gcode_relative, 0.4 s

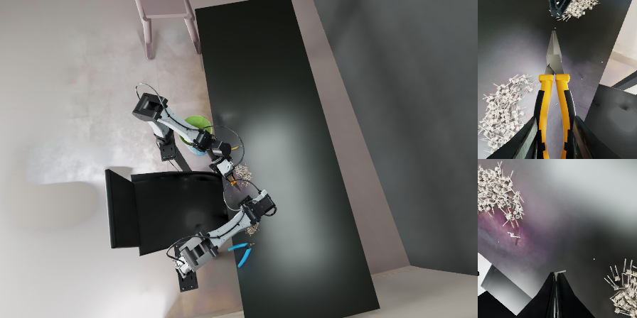R 337 -99 68, 3 39 -92, 47 -81 -34, 3. L 273 47 84, 30 -64 -71, -90 -43 1, 32. Camera 249 -253 1360, 7 28 -96, 98 -21 1

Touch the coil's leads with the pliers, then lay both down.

T1 G91 G1 X1.2 Y-10.9 Z-16.7 A-7.7 B-1.5 C-1.1 S0.0
T2 G91 G1 X-0.1 Y0.8 Z-0.1 A0.0 B0.0 C0.0 S0.0
